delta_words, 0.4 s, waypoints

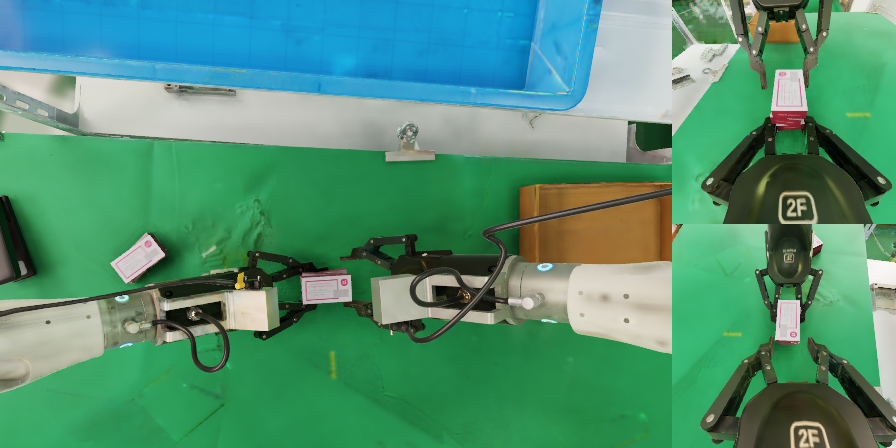R 75 625 -86, -64 77 -5, -9 0 100, 59. L 36 664 -95, 85 53 7, 8 0 -100, 36. Camera 679, 9 100 -1, 100 -9 0

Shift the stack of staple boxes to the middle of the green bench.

R left 8 down 6 near 3 tipaway 0 close 5 L right 0 tipaway 0 close 9
